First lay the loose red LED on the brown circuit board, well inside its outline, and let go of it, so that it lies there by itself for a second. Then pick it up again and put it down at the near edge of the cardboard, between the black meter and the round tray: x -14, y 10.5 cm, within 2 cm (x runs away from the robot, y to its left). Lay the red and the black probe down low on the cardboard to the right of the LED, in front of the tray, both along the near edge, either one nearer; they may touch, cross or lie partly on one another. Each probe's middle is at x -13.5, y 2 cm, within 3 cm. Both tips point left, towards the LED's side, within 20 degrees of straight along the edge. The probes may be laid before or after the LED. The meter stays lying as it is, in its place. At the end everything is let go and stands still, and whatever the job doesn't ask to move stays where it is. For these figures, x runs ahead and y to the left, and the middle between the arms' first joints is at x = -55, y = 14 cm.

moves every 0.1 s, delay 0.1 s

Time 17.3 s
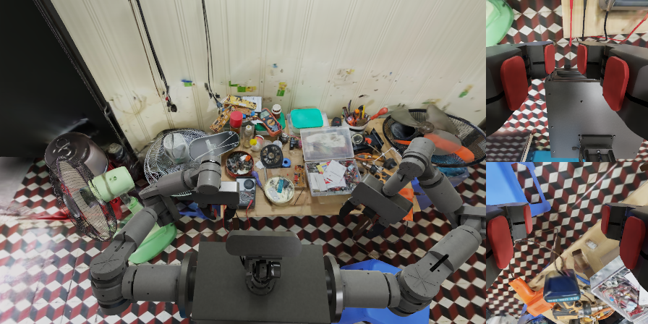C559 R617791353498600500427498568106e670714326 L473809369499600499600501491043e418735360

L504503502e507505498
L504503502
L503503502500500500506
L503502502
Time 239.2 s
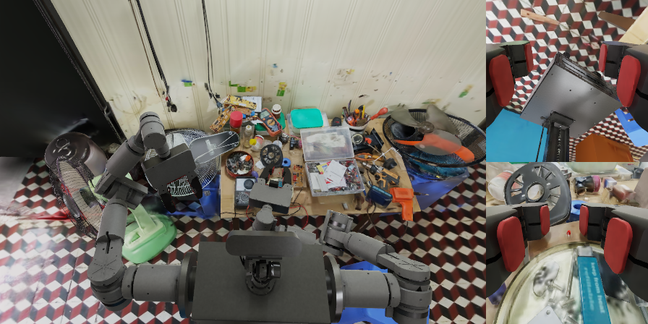C559 R543817432527541587596496472055e581765322 L437786377508598484588500547106e385717360

hold
hold
hold
hold
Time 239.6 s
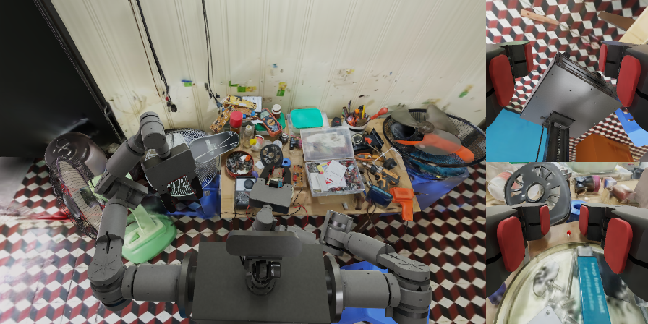C559 R543817432527541587596496472055e581765322 L437786377508598484588500547106e385717360

hold
hold
hold
hold
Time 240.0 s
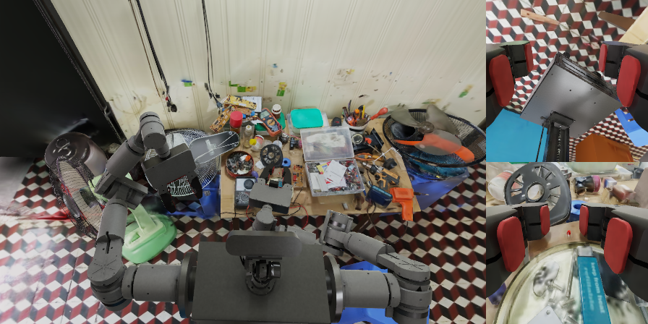C559 R543817432527541587596496472055e581765322 L437786377508598484588500547106e385717360

hold
hold
hold
hold
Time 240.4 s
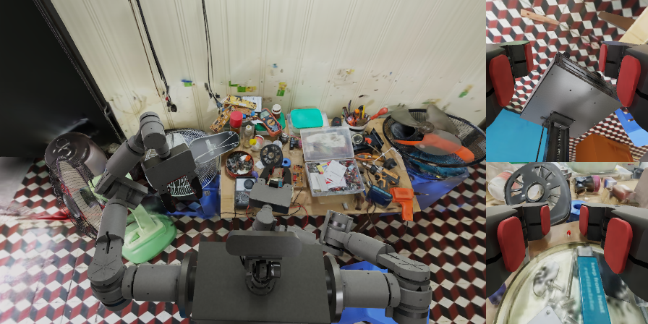C559 R543817432527541587596496472054e581765322 L437786377508598484588500547106e385717360

hold
hold
hold
hold
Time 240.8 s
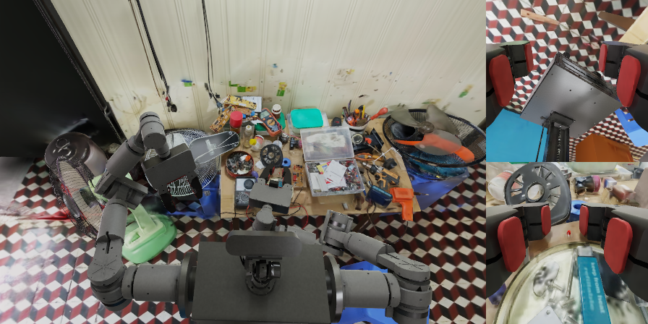C559 R543817432527541587596496472054e581765322 L437786377508598484588500547106e385717360

hold
hold
hold
hold
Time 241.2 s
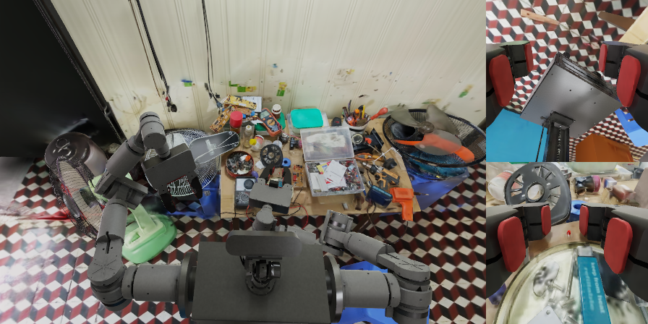C559 R543817432527541587596496472053e581765322 L437786377508598484588500547106e385717360

hold
hold
hold
hold
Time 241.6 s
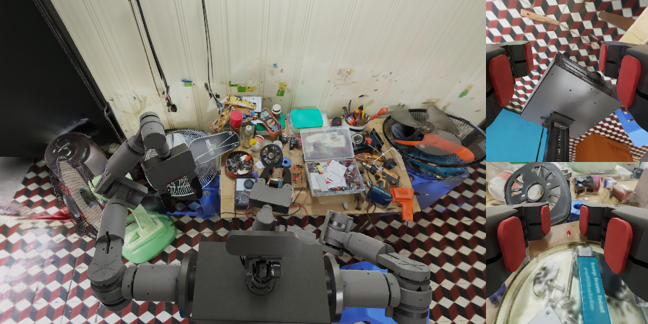C559 R543817432527541587596496472054e581765322 L437786377508598484588500547106e385717360

hold
hold
hold
hold
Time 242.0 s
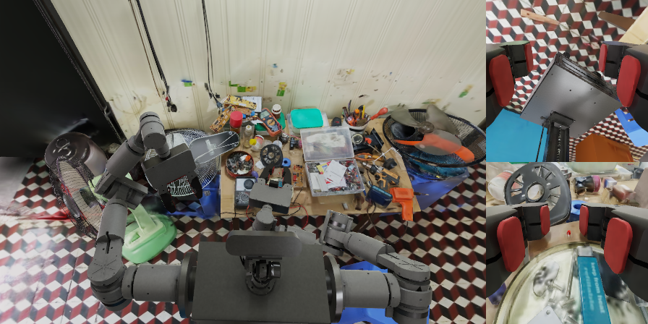C559 R543817432527541587596496472055e581765322 L437786377508598484588500547106e385717360

hold
hold
hold
hold
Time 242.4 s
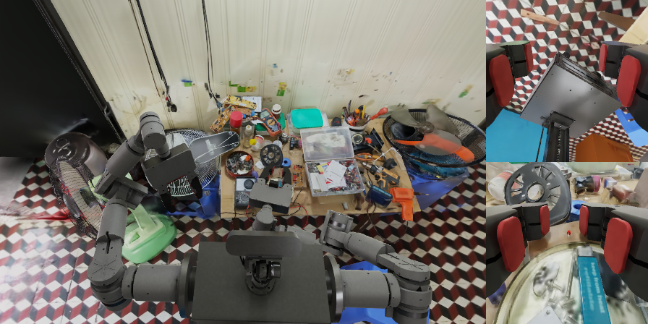C559 R543817432527541587596496472055e581765322 L437786377508598484588500547106e385717360

hold
hold
hold
hold
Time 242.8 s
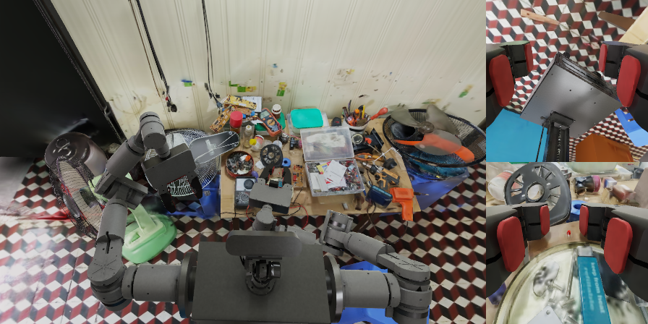C559 R543817432527541587596496472054e581765322 L437786377508598484588500547106e385717360

hold
hold
hold
R501498498499501501500
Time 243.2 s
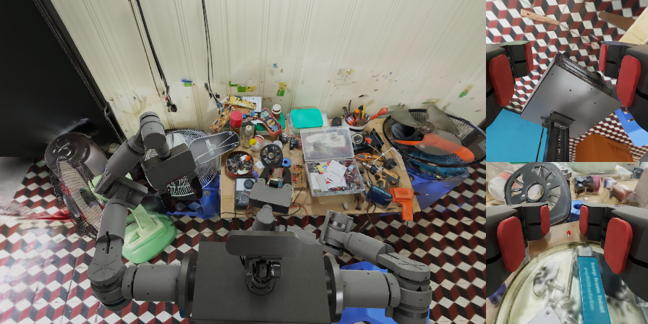C559 R543817432527541587596496472054e581765322 L437786377508598484588500547106e385717360

R500495497
R500497497
R500500497500501500506
R500501497
